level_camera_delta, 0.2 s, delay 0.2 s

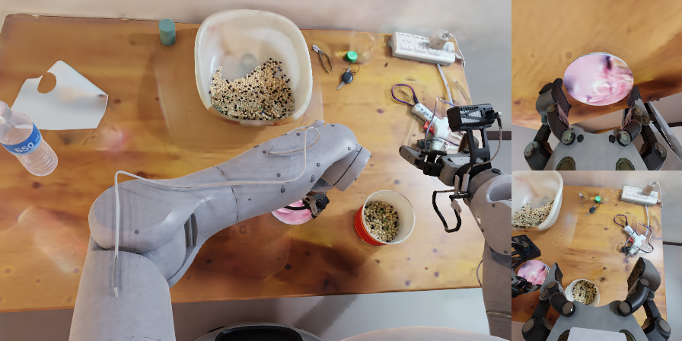R 434 651 318, -14 61 78, 99 1 17, 121. L 198 800 244, -1 100 1, 83 1 -56, 105. Camera 855, 13 93 35, 99 -14 0

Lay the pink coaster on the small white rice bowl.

L498506502500500501493
